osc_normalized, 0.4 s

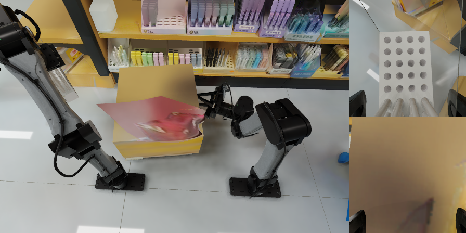R 313 -38 165, 31 95 4, 10 1 -99, 84. L 263 477 393, 47 37 -80, 61 -79 0, 76. Camera -166 40 857, 50 3 -87, 5 -100 0

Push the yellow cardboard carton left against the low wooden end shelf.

[0.018, 0.043, 0.000, -0.001, -0.006, 0.034, -0.71, 0.000, 0.000, 0.000, 0.000, 0.000, 0.000, -0.32]
